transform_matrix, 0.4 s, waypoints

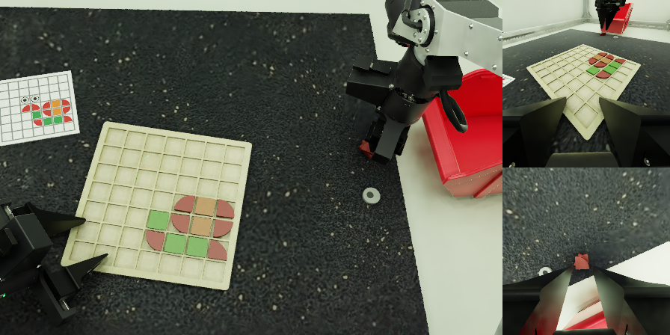R 375 -266 37, 0 0 -100, 89 -45 0, 34. L 239 133 14, 47 -66 -58, -83 -55 -5, 53. Camera 9 3 691, 44 -11 -89, -5 -99 10
right matrix: 0.453 0.891 -0.001 0.375 0.891 -0.453 0.000 -0.266 0.000 -0.001 -1.000 0.037; gripper: 0.034
left matrix: 0.284 -0.834 0.473 0.239 -0.508 -0.550 -0.663 0.133 0.813 -0.052 -0.580 0.014; gripper: 0.053

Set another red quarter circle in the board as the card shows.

right matrix: 0.424 0.906 0.000 0.374 0.906 -0.424 0.001 -0.268 0.001 0.000 -1.000 0.024; gripper: 0.035
left matrix: 0.371 -0.822 0.433 0.222 -0.548 -0.570 -0.613 0.145 0.750 -0.010 -0.661 -0.007; gripper: 0.052
